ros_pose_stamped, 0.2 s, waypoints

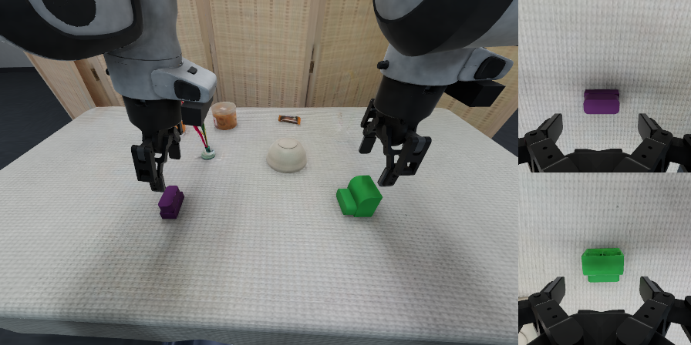R 399 -216 117, 0 0 -100, -100 -1 0, 85. L 393 167 109, -1 17 -99, -100 -2 0, 85. Camera 105 -17 362, 74 3 -67, 2 -100 -2
right_pose: {position: {x: 0.3986, y: -0.2164, z: 0.1173}, orientation: {x: -0.711, y: 0.703, z: -0.001, w: 0.002}}
right_gripper: {position: 0.0848}
left_pose: {position: {x: 0.3931, y: 0.1672, z: 0.1091}, orientation: {x: -0.710, y: 0.699, z: 0.061, w: 0.058}}
left_gripper: {position: 0.0850}

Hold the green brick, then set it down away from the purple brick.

right_pose: {position: {x: 0.4007, y: -0.2164, z: 0.1155}, orientation: {x: -0.711, y: 0.703, z: -0.001, w: 0.000}}
right_gripper: {position: 0.0845}
left_pose: {position: {x: 0.3949, y: 0.1673, z: 0.1079}, orientation: {x: -0.710, y: 0.699, z: 0.062, w: 0.058}}
